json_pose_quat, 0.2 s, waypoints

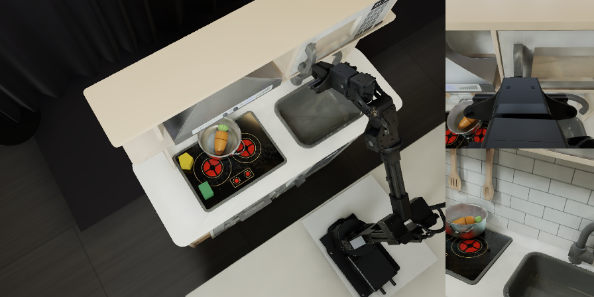R 356 -30 333, 88 -4 -47, -5 -100 -1, 3. Camera 169 348 953, 25 -18 -95, -58 -82 1
{"arm": {"position": [0.356, -0.030, 0.333], "rotation": [0.009, 0.858, -0.022, 0.513], "gripper": 0.003}}

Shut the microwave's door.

{"arm": {"position": [0.335, 0.001, 0.306], "rotation": [-0.022, 0.875, 0.029, 0.482], "gripper": 0.013}}
